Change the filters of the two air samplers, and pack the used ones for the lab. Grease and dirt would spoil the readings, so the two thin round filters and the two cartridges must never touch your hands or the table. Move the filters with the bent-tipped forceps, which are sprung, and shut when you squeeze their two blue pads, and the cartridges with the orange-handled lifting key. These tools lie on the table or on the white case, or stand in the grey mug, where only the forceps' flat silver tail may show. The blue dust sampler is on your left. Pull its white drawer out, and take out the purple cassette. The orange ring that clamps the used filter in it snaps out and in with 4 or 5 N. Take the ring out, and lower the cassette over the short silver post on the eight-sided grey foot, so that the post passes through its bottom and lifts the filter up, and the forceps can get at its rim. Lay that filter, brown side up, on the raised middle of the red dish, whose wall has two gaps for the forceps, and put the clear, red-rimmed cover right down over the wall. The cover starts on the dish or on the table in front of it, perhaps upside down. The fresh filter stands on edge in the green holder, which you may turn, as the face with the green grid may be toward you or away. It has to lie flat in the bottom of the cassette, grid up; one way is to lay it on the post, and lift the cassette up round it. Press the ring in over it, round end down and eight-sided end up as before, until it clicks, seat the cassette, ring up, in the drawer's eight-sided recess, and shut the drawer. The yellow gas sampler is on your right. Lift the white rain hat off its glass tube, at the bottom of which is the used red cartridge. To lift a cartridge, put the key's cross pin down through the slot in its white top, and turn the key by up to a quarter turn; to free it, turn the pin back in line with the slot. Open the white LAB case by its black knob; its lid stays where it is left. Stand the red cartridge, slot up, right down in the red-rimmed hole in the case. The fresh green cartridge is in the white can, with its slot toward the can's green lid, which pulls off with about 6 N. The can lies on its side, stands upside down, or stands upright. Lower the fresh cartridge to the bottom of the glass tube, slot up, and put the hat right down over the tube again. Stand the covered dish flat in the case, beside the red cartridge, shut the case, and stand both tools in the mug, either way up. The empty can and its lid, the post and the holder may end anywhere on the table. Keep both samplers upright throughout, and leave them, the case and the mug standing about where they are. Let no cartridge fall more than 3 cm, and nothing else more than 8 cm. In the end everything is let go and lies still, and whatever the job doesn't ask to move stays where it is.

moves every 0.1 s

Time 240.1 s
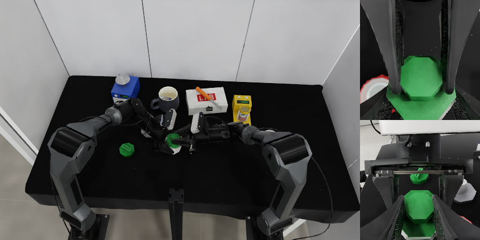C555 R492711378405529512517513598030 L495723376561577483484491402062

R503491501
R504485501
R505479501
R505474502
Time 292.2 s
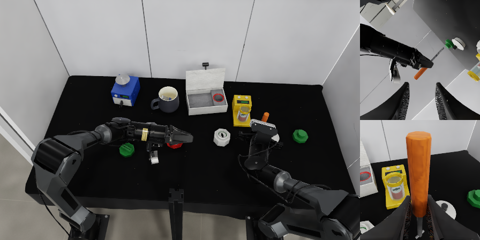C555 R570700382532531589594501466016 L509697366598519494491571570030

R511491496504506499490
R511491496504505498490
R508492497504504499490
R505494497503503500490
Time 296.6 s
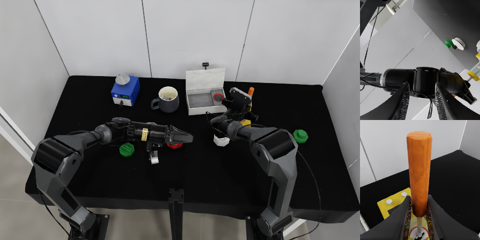C555 R567710420560529575578501437016 L509697366598519494491571570030

hold
hold
hold
R499503499
R499504500
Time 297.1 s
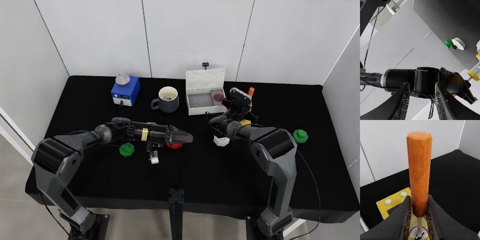C555 R567711420561529574577501436016 L509697366598519494491571570030

R499503500
hold
R499504500
R499508500
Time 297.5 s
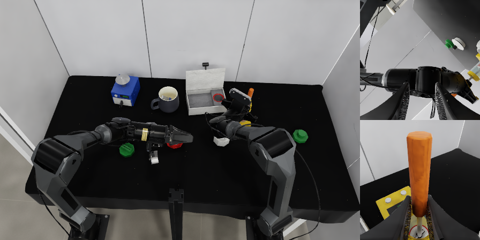C555 R567712420561529573576502436016 L509697366598519494491571570030

R500511500
R500512500
R500508500
R501505499
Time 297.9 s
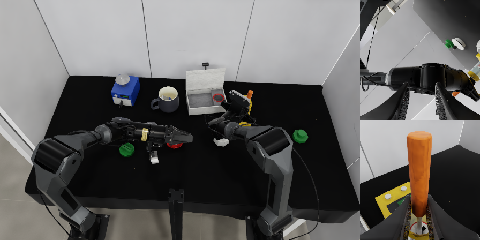C555 R566714420561529573576503435016 L509697366598519494491571570030

R501503499
R501502499
R501502499499491498490
R500502499499484498490
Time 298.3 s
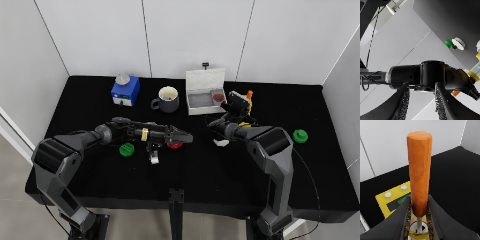C555 R566715420558528576579501439016 L509697366598519494491571570030

R498502500499478499490
R499502501499476500490
R498501501499475501490
R497501501499475501490
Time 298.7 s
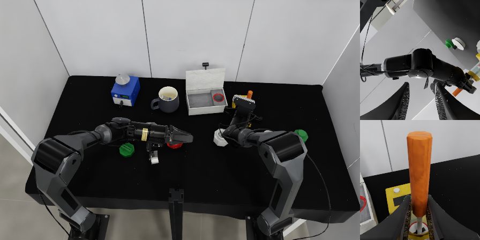C555 R566715420537528589592501461016 L509697366598519494491571570030

R497502500499476500490
R496502499499477500490
R497502499498478500490
R497501498498479500490
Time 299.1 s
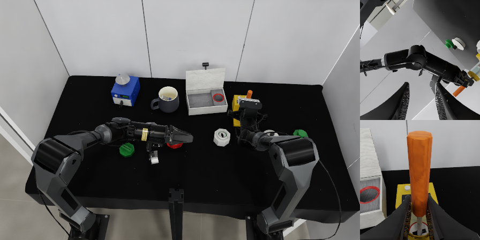C555 R565715420513528595599501486016 L509697366598519494491571570030

R497502498498480500490
R498502497498481500490
R498502497499482500490
R498502497499482499490
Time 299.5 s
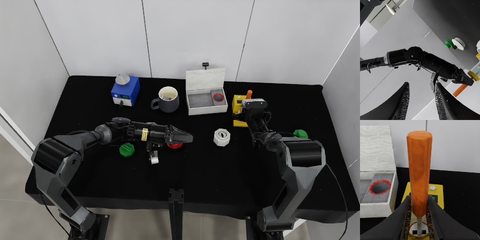C555 R565715420493528596600501507016 L509697366598519494491571570030

R498502497498482499490
R498502497498481499490
R499502498499480500490
R499502499499479500490
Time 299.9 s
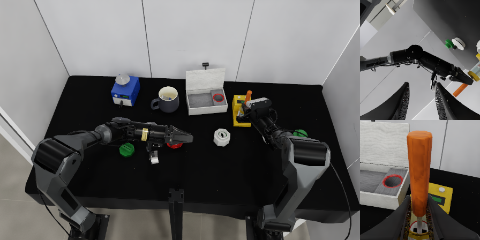C555 R564715420475529592597500526016 L509697366598519494491571570030

R499501499499478500490
R499502498499477499490
R499502498499485499490
R500501498499493500490
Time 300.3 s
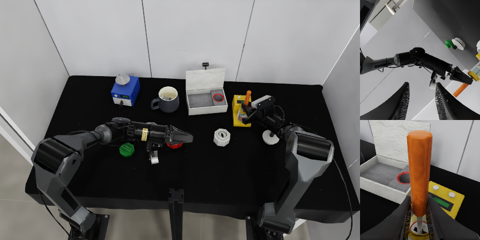C555 R563715419452529583587500550016 L509697366598519494491571570030

R502497499
R503493500
R502489500
R502486500
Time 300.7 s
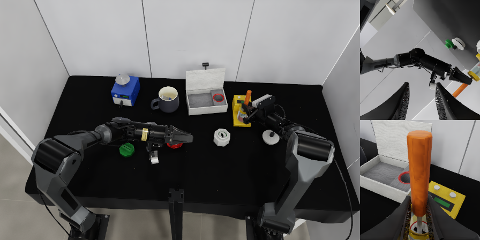C555 R563714419452530582586501550016 L509697366598519494491571570030

R502483500
R502482500
R502486500
R502490501
